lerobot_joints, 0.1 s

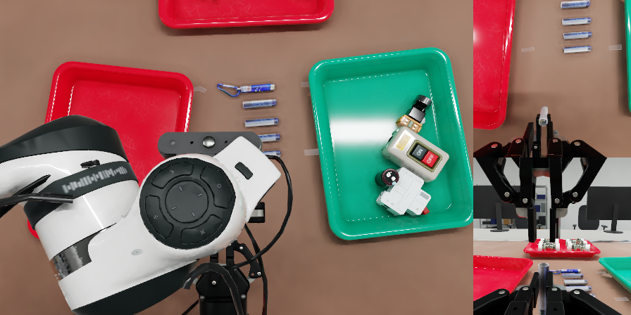R joints 55 52 34 -113 -111 74 153, 305 21 111, 100 1 -4, 1 -100 0, 13. L joints -33 18 -25 -115 9 131 -63, 319 22 171, 0 -1 -100, -1 -100 1, 20. Camera 307 -18 865, 14 2 -99, -2 -100 -2
{"right_j1.pos": 54.7, "right_j2.pos": 51.7, "right_j3.pos": 33.8, "right_j4.pos": -112.6, "right_j5.pos": -110.7, "right_j6.pos": 73.7, "right_j7.pos": 152.7, "right_grip.pos": 14, "left_j1.pos": -32.7, "left_j2.pos": 17.6, "left_j3.pos": -25.2, "left_j4.pos": -115.3, "left_j5.pos": 8.6, "left_j6.pos": 130.7, "left_j7.pos": -62.8, "left_grip.pos": 22}

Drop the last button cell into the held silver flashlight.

{"right_j1.pos": 38.6, "right_j2.pos": 35.7, "right_j3.pos": 39.8, "right_j4.pos": -128.1, "right_j5.pos": -114.7, "right_j6.pos": 99.1, "right_j7.pos": 148.6, "right_grip.pos": 0, "left_j1.pos": -25.5, "left_j2.pos": 4.1, "left_j3.pos": -24.9, "left_j4.pos": -129.3, "left_j5.pos": 0.7, "left_j6.pos": 132.3, "left_j7.pos": -50.7, "left_grip.pos": 22}
